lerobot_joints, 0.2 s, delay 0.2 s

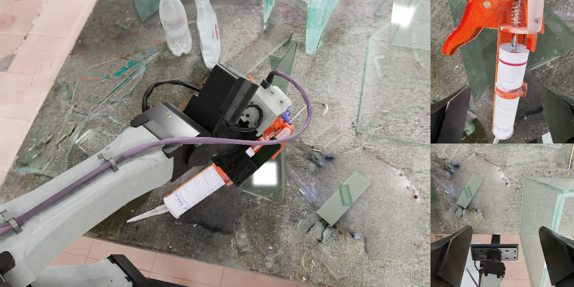R joints -12 85 110 -86 -6 -9, 277 -278 318, 48 -1 -87, -2 -100 0, 87. L joints -30 76 57 -36 -3 14, 284 86 138, 52 -23 -82, -64 -75 -19, 87. Camera 0 3 709, 44 18 -88, 20 -97 -10
{"right_j1.pos": -11.8, "right_j2.pos": 85.5, "right_j3.pos": 110.2, "right_j4.pos": -86.4, "right_j5.pos": -5.5, "right_j6.pos": -9.4, "right_grip.pos": 100, "left_j1.pos": -30.3, "left_j2.pos": 76.5, "left_j3.pos": 56.6, "left_j4.pos": -35.6, "left_j5.pos": -3.5, "left_j6.pos": 14.2, "left_grip.pos": 100}

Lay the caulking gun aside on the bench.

{"right_j1.pos": -11.8, "right_j2.pos": 85.5, "right_j3.pos": 110.2, "right_j4.pos": -86.4, "right_j5.pos": -5.5, "right_j6.pos": -9.4, "right_grip.pos": 100, "left_j1.pos": -30.8, "left_j2.pos": 76.9, "left_j3.pos": 55.2, "left_j4.pos": -32.9, "left_j5.pos": -4.8, "left_j6.pos": 14.7, "left_grip.pos": 100}
